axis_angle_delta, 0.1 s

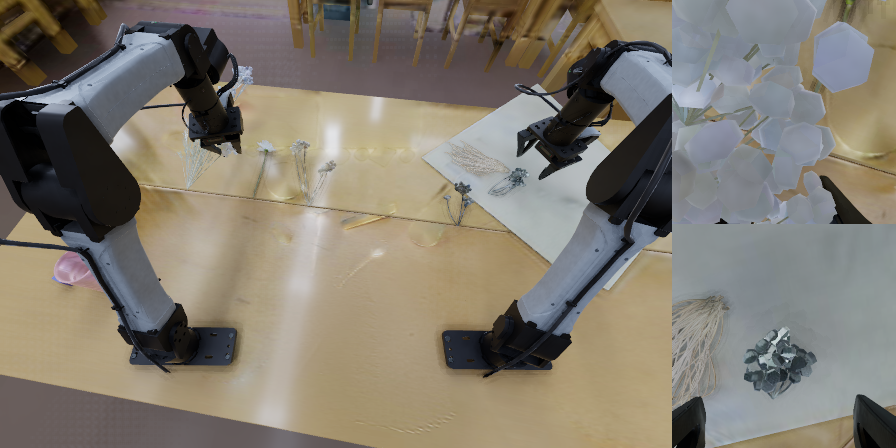R 402 -459 104, 1 -5 -100, -92 -40 1, 73. L 407 254 141, 9 1 -100, 20 -98 1, 34. Camera -32 2 617, 46 1 -89, 1 -100 -1

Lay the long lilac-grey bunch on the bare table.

right position: 0.0 0.0 0.0; rotation: -0.96 -0.26 -0.06 0.1; gripper: 7.3
left position: 2.0 2.1 -1.7; rotation: 0.23 0.97 -0.06 2.2; gripper: 0.0
